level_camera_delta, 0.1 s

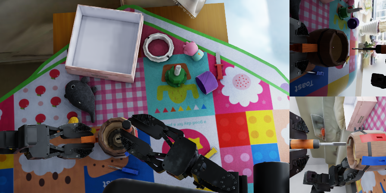R -35 891 138, -82 25 52, -53 -1 -85, 20. L -148 1048 130, 88 47 9, 11 0 -99, 16. Camera 1115, 0 97 23, 100 0 0

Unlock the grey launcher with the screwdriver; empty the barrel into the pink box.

R535498500500500500480 L500500500500500500484
